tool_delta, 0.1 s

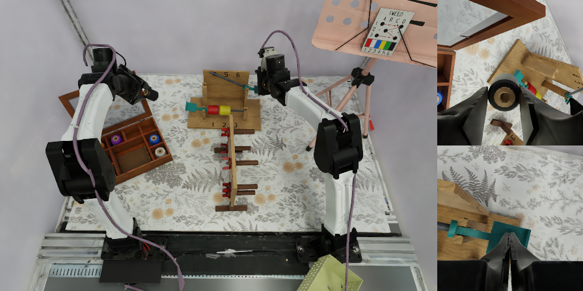R 168 764 703, -18 58 80, 98 0 22, 0. L -255 688 609, 11 73 68, 58 -60 55, 37. Camera 896, 1 87 50, 100 -1 0

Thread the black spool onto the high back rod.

R489500500500496500500 L478605506460482510484
